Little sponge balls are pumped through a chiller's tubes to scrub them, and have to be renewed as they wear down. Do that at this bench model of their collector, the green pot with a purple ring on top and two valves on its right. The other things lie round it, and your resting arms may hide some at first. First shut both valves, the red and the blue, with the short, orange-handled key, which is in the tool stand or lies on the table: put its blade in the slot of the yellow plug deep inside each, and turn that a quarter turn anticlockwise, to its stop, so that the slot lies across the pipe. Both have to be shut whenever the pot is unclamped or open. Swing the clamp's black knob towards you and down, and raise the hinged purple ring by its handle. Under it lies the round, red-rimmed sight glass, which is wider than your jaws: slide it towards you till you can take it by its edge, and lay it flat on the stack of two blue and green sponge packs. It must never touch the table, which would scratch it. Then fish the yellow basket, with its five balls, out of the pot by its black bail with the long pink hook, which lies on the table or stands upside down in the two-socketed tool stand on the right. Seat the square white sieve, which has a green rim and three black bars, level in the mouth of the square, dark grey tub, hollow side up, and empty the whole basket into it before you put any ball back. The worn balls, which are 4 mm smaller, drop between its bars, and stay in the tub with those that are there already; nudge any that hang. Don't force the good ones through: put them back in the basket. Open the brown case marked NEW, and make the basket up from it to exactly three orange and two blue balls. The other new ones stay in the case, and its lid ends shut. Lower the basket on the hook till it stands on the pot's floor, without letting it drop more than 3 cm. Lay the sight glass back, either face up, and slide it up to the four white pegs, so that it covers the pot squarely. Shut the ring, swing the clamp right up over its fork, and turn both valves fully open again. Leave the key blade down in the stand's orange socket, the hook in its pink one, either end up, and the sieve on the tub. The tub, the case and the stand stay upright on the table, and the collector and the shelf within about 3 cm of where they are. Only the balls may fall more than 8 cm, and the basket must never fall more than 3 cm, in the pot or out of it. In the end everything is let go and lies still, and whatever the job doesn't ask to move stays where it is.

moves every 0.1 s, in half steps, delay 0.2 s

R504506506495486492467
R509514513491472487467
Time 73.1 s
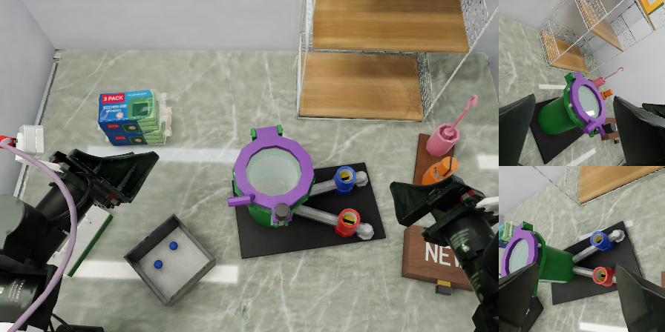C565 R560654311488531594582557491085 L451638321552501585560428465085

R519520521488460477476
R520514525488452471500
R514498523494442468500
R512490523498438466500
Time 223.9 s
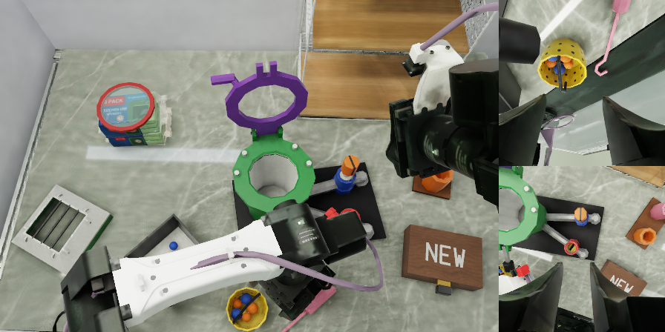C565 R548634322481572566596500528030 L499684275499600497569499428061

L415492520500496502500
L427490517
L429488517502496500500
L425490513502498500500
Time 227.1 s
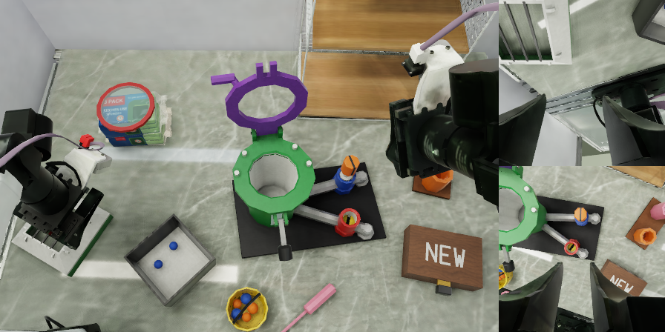C565 R548634322481572566596500528030 L407677302500600502588501452061

L437528548
L449524543500500502500
L461534551
L473540554
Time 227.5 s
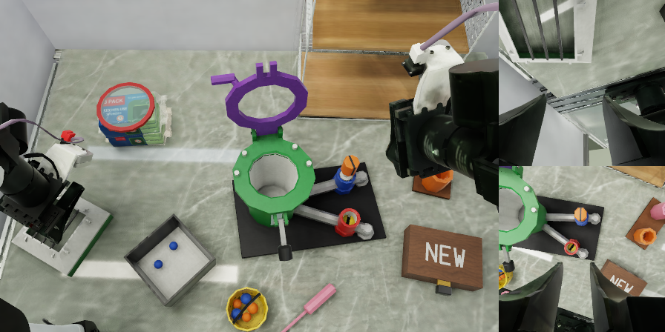C565 R548634322481572566596500528030 L398680306500600499588500453061

L475546554502502502500
L477548550
L482530535
L489526523
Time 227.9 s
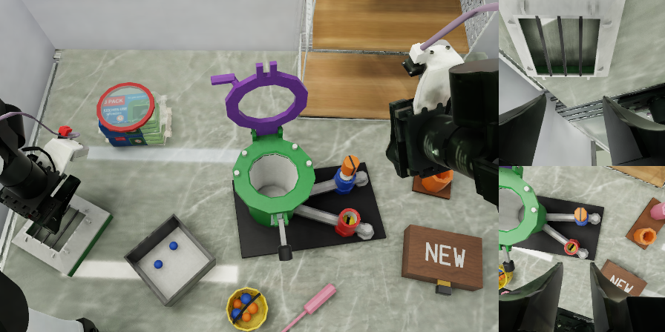C565 R548634322481572566596500528030 L393686312500600500588500452061

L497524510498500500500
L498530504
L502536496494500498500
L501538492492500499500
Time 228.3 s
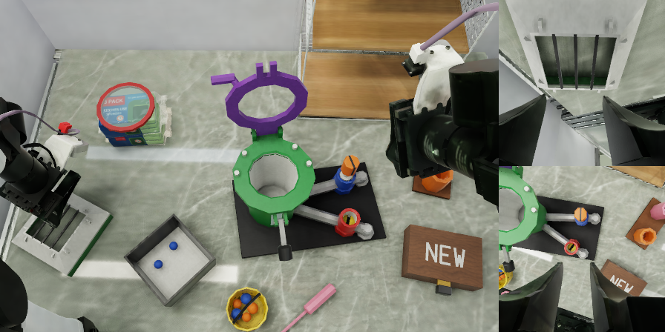C565 R548634322481572566596500528030 L392689316499600502588502453061

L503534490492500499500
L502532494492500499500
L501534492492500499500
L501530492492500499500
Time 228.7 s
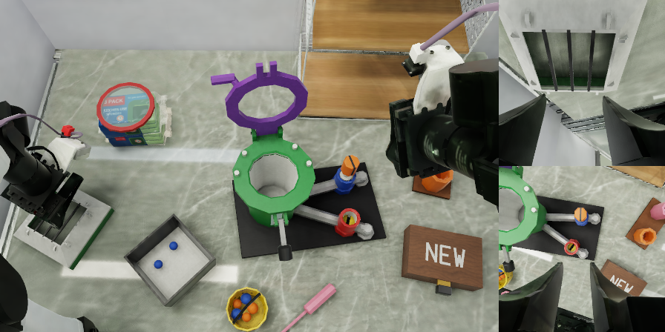C565 R548634322481572566596500528030 L392692316499600502588502452061

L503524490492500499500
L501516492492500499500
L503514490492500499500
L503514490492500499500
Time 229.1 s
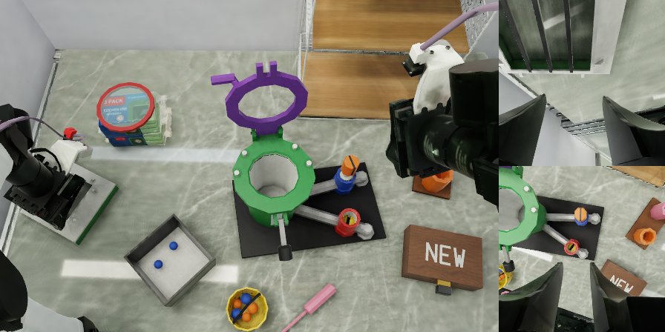C565 R548634322481572566596500528030 L391695316499600502588502452061

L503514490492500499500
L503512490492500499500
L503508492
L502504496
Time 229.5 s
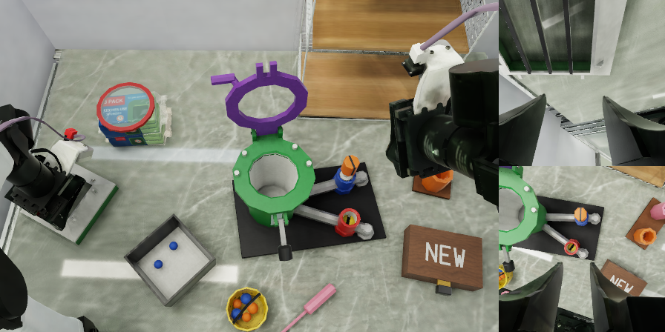C565 R548634322481572566596500528030 L392696316500600500588500452061

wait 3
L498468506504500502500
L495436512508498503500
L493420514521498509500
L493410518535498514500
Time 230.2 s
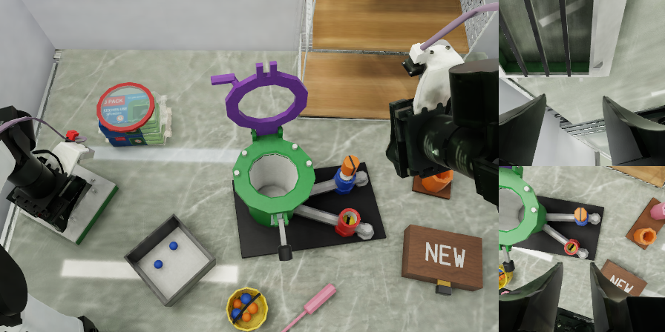C565 R548634322481572566596500528030 L392696315500600499588499452061

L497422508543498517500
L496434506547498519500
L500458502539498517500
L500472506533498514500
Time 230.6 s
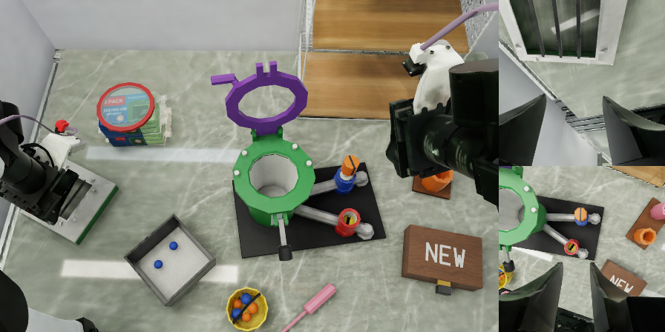C565 R548634322481572566596500528030 L391686316495599511588510453061

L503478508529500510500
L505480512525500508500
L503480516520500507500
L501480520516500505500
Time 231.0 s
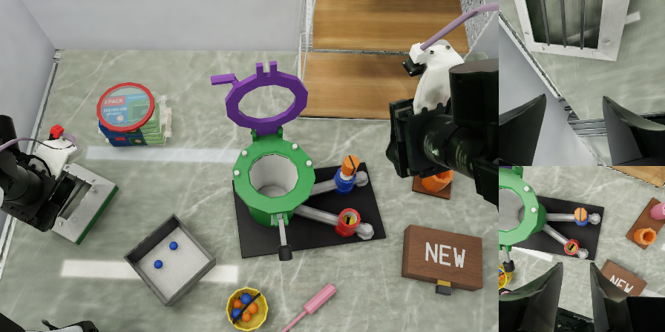C565 R548634322481572566596500528030 L391684313489597523587521455061

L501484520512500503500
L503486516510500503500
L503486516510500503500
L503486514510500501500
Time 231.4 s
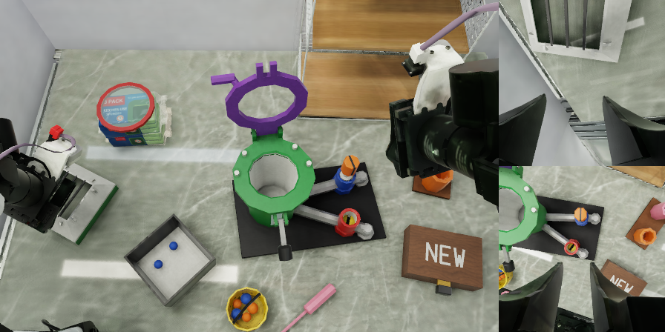C565 R548634322481572566596500528030 L391683314488596526587523456061

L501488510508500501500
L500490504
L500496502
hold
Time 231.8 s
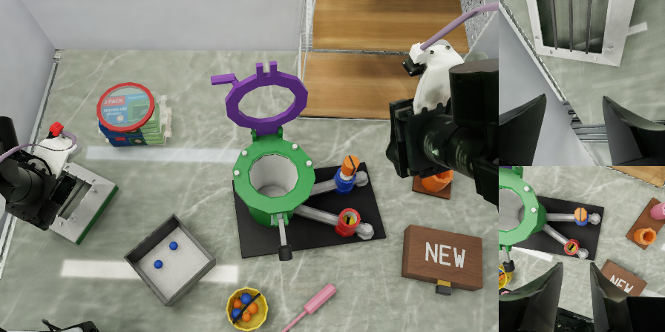C565 R548634322481572566596500528030 L391682315487595529586525456061

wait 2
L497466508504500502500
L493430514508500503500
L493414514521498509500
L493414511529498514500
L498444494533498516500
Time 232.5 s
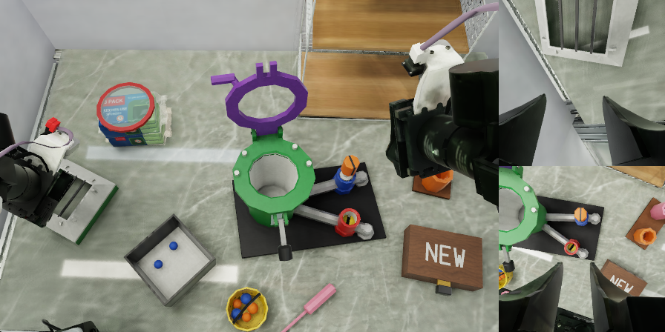C565 R548634322481572566596500528030 L391677317485593533586528458061

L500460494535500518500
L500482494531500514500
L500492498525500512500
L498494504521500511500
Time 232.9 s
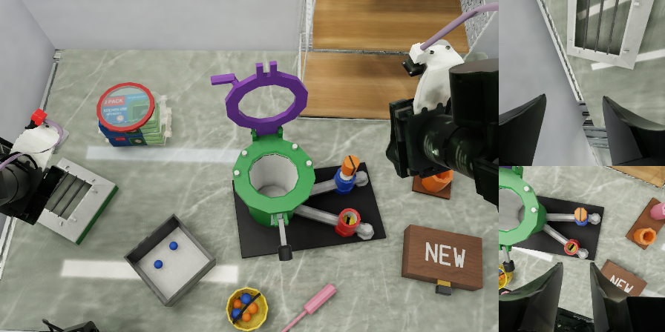C565 R548634322481572566596500528030 L391667316478584550583543465061

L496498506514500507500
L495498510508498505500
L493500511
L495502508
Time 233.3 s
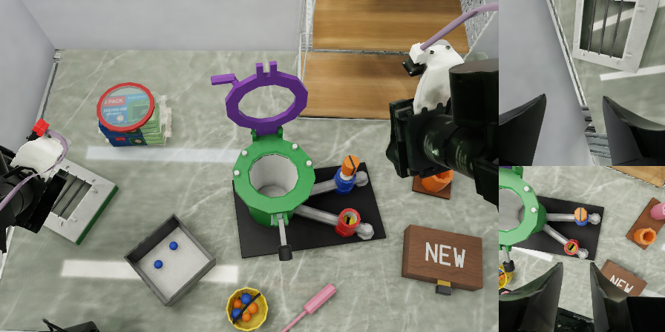C565 R548634322481572566596500528030 L392666315476579557582548468061

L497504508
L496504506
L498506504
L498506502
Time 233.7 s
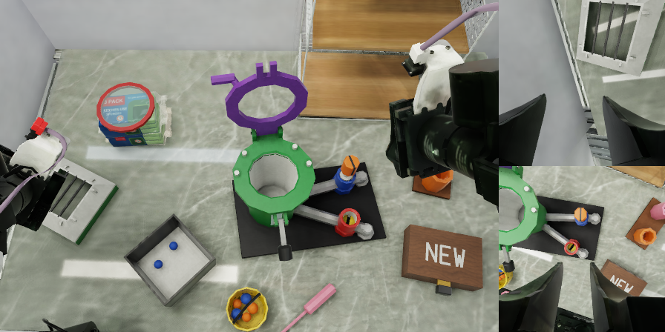C565 R548634322481572566596500528030 L391666316474577558581550469061

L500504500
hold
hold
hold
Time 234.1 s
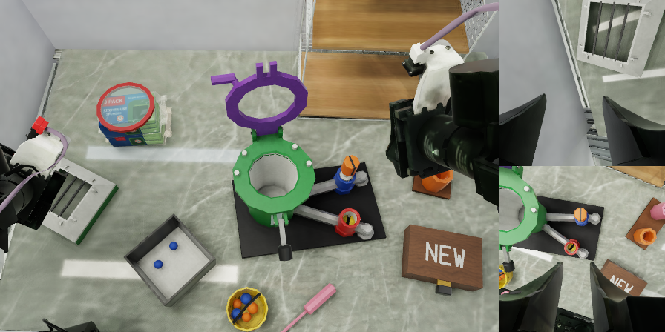C565 R548634322481572566596500528030 L391666316474578557581550469061

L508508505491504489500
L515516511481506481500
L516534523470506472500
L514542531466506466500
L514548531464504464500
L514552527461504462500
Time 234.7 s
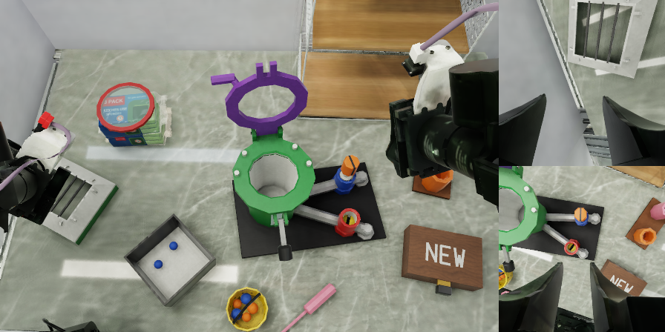C565 R548634322481572566596500528030 L392672321482586548584539462061

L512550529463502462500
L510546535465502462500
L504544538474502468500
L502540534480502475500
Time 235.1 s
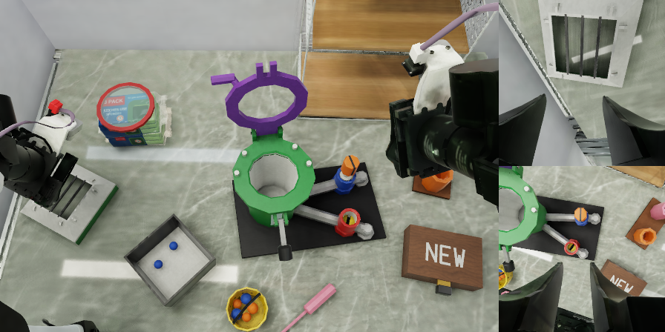C565 R548634322481572566596500528030 L392681327494595532587520456061

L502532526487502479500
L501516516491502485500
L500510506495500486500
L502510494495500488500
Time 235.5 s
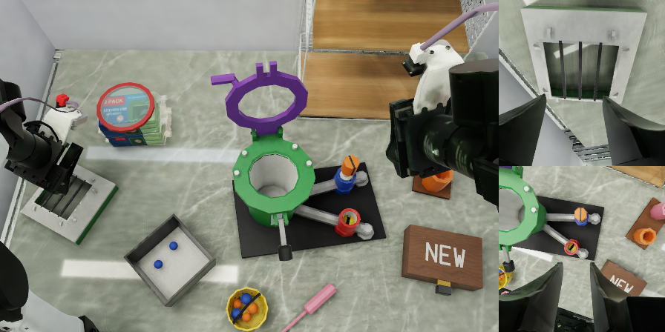C565 R548634322481572566596500528030 L392690333503598521588507454061

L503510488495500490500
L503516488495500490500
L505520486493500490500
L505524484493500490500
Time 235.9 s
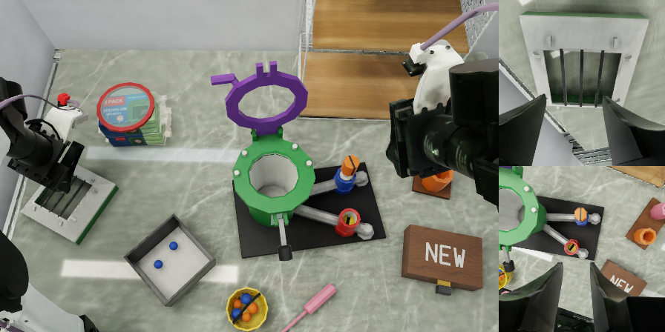C565 R548634322481572567596500528030 L392692335505598520589505454061

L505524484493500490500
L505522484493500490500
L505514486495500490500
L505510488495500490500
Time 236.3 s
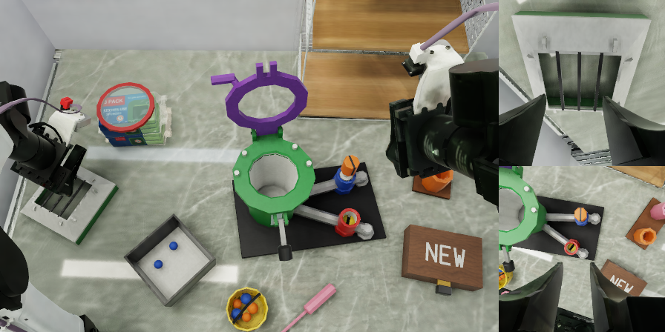C565 R548634322481572567596500528030 L392695334505598518589504454061

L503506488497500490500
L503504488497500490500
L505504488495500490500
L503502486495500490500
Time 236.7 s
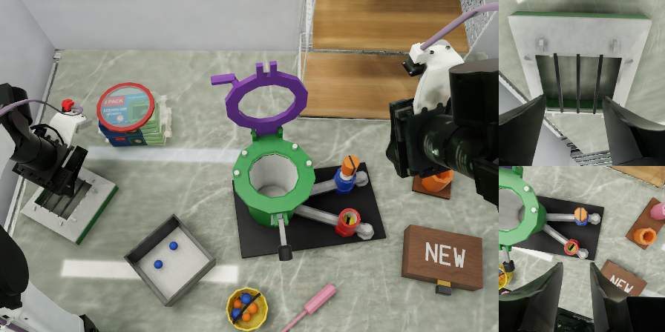C565 R548634322481572567596500528030 L392696334505598518589503454061

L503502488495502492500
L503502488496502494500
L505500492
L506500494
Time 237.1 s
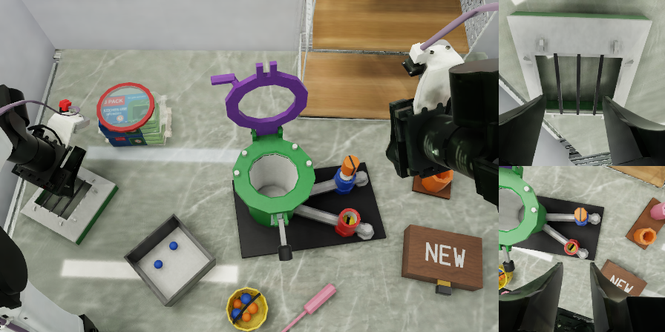C565 R548634322481572567596500528030 L392696333508598518589501455061

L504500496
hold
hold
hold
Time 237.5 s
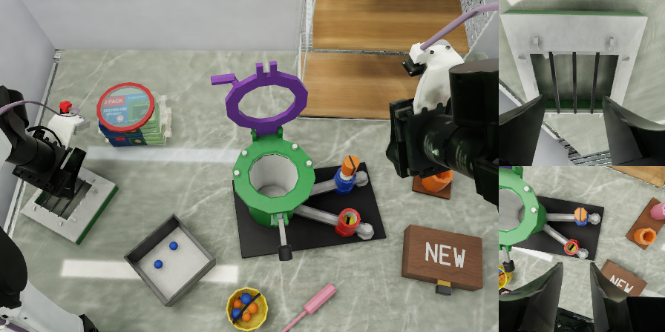C565 R548634322481572567596500528030 L393696332510598517589499454061

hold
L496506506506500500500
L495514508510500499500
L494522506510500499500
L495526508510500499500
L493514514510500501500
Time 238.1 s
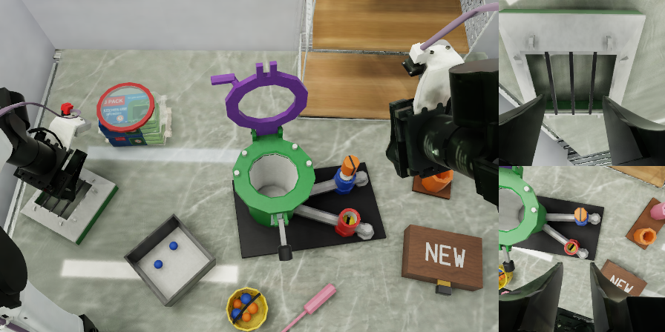C565 R548634322481572567596500528030 L393698331511598516588498453061

L491510517512500503500
L493512516510500503500
L495514512508500501500
L495512508506498502500
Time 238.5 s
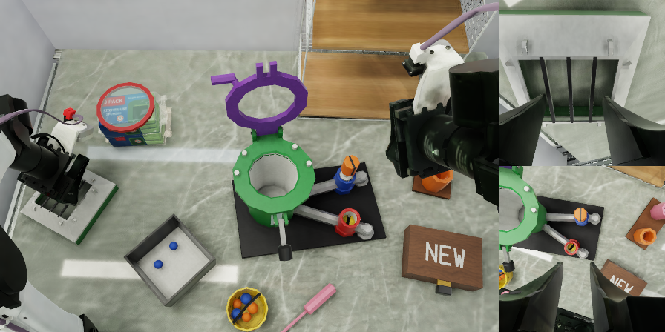C565 R548634322481572567596500528030 L393701331511598517588498453061

L497514508
L496518504504498500500
L496514504
L497508508
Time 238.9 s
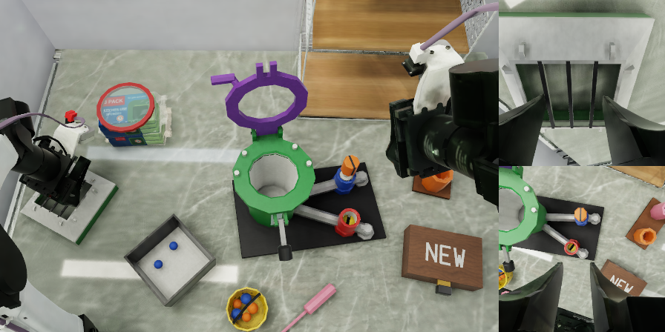C565 R548634322481572567596500528030 L393703331511598518588499453061

L495504508
L495502508
L496504506
L496504506
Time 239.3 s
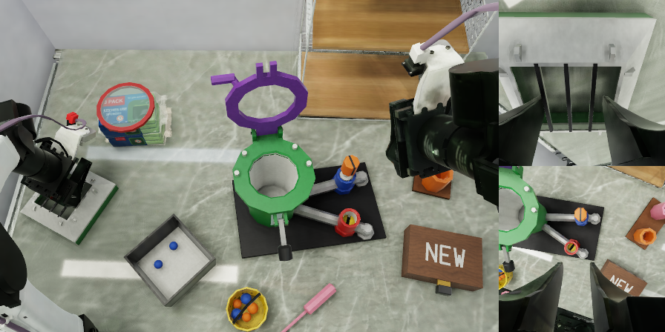C565 R548634322481572567596500528030 L393704331511598517588498453061

L496502506
L496500506
L498498504
hold
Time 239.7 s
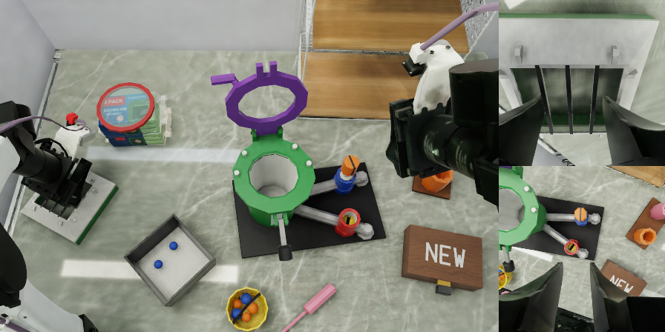C565 R548634322481572567596500528030 L393705331511598518588499453061

hold
hold
hold
L500498498498500500460
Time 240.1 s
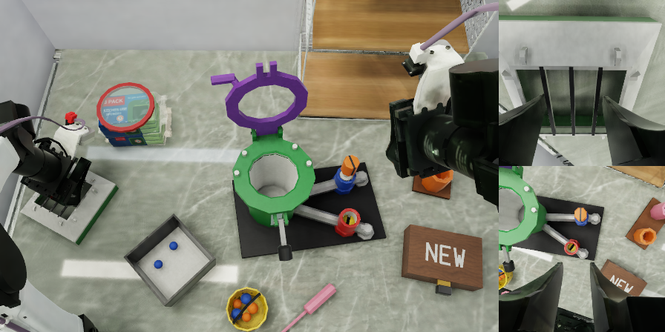C565 R548634322481572567596500528030 L393705332511598519588500453061

L500498500498500500460
L500498500500500500460
L500498500498500500460
L500498500498500500460
